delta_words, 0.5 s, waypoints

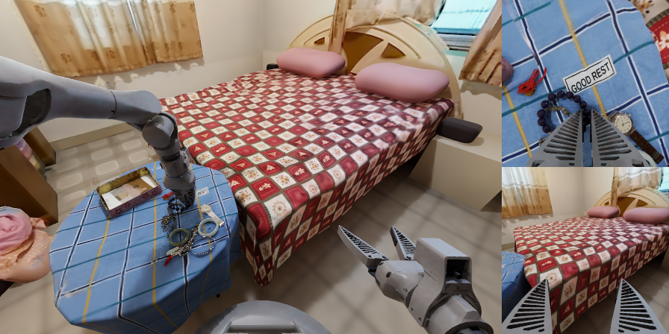R 278 433 291, -1 36 93, 100 4 0, 119. L -246 585 527, 0 99 10, 100 0 -2, 12. Base. Camera 613, -1 62 79, 100 1 0

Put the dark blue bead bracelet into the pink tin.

R right 0 tipaway 0 L up 28 near 1 tipaway 0 close 8 B500500500
